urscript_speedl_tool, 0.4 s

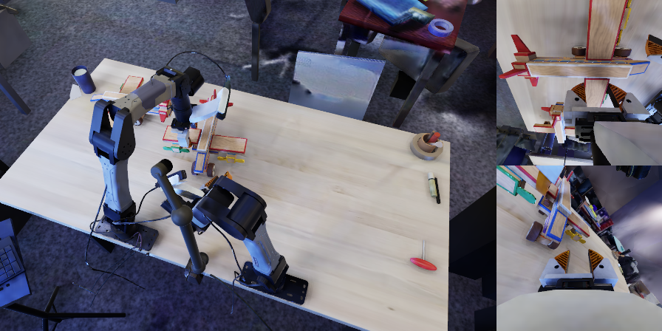R -85 966 555, 43 19 88, 66 -73 -17, 51. L -203 925 712, 4 100 2, -15 3 -99, 63. Camera 1037, 0 85 53, 100 0 0

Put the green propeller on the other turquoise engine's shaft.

speedl(in_tool([0.000, 0.000, 0.000, 0.00, 0.00, 0.00]), a=5) # right
rq_move(118) # right
speedl(in_tool([0.008, 0.004, 0.004, -0.01, -0.01, -0.02]), a=5) # left
rq_move(196) # left
